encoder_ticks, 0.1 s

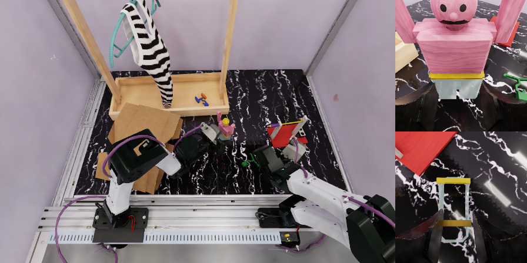R joints 29 59 17 -24 52 59, 208 -321 41, 61 -56 -57, -68 -74 0, 40. L joints -53 117 40 75 -1 0, 307 -87 95, 61 -79 -2, -79 -61 0, 54. Camera -118 7 853, 51 2 -86, 0 -100 -2
2382,2718,2238,1772,2637,2723,40,1446,3375,2502,2906,2041,2048,54

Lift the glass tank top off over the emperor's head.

2381,2714,2234,1764,2639,2720,34,1446,3375,2502,2906,2041,2048,14
